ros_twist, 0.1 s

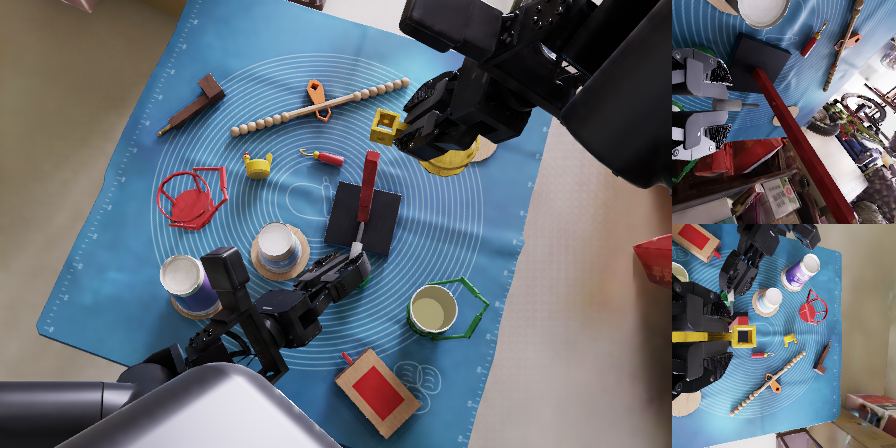R 460 60 322, -7 47 -88, 99 15 -1, 9. L 340 72 106, 85 -28 -46, 15 -69 71, 14. Camera 165 10 941, 25 12 -96, 43 -90 0

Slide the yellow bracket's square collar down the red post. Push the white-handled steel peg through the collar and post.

right_twist: {linear: {x: -0.009, y: 0.005, z: -0.008}, angular: {x: -0.01, y: 0.01, z: 0.02}}
right_gripper: {position: 0.000}
left_twist: {linear: {x: 0.000, y: 0.000, z: 0.000}, angular: {x: 0.00, y: 0.00, z: 0.00}}
left_gripper: {position: 0.000}
